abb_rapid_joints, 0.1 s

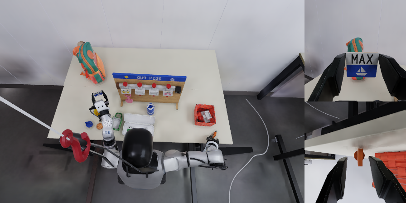R joints -49 -102 123 -9 -51 47 -3, 187 -434 25, 67 -41 -62, 51 86 -2, 31. L joints -28 14 17 -42 -7 47 20, 346 271 258, 88 41 23, 42 -91 0, 47. Camera -107 -45 1069, 46 1 -89, 4 -100 1
T_ROB_R: MoveAbsJ [-48.9,-102.2,122.6,-8.8,-50.8,46.6,-3.1], vmax, fine, tool0;
T_ROB_R: g_MoveTo 31.4;
T_ROB_L: MoveAbsJ [-27.8,14.3,17.5,-42.1,-6.5,46.6,19.7], vmax, fine, tool0;
T_ROB_L: g_MoveTo 47.0;

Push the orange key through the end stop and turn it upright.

T_ROB_R: MoveAbsJ [-49.3,-99.8,121.7,-5.4,-48.3,45.3,-4.3], vmax, fine, tool0;
T_ROB_R: g_MoveTo 31.1;
T_ROB_L: g_MoveTo 2.1;
